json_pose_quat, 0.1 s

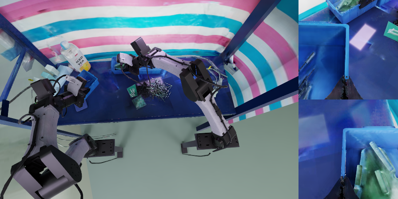R 412 148 48, 3 75 -66, 100 -3 2, 2. L 268 311 127, 60 -47 -65, -62 -78 0, 2. Camera -28 34 798, 32 -2 -95, -7 -100 0
{"right": {"position": [0.412, 0.148, 0.048], "rotation": [0.281, -0.651, -0.638, -0.301], "gripper": 0.002}, "left": {"position": [0.268, 0.311, 0.127], "rotation": [0.138, 0.857, -0.299, 0.396], "gripper": 0.002}}

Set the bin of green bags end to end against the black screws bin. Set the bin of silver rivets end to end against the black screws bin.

{"right": {"position": [0.405, 0.146, 0.042], "rotation": [0.300, -0.647, -0.636, -0.295], "gripper": 0.000}, "left": {"position": [0.268, 0.311, 0.128], "gripper": 0.000}}
